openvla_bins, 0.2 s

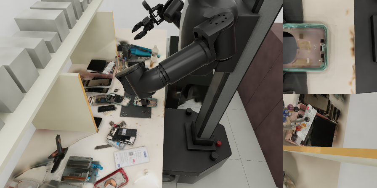R -64 -399 1246, -79 51 33, -18 -71 68, 92. L 33 52 1159, 17 69 70, -13 72 -68, 75. Camera 886, 0 -69 -73

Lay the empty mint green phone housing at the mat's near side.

128 128 128 128 128 128 255 129 122 122 128 131 131 178
